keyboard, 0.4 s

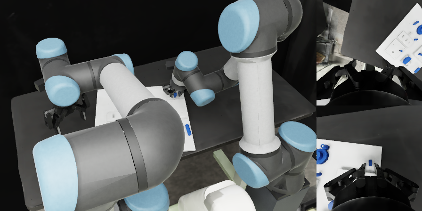R 75 936 1079, -9 90 43, 98 0 21, 27. L -280 766 732, 0 100 0, 72 0 69, 85. Camera 974, 0 68 73, 100 0 0

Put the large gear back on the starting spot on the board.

R> a3 r24 k1 z19
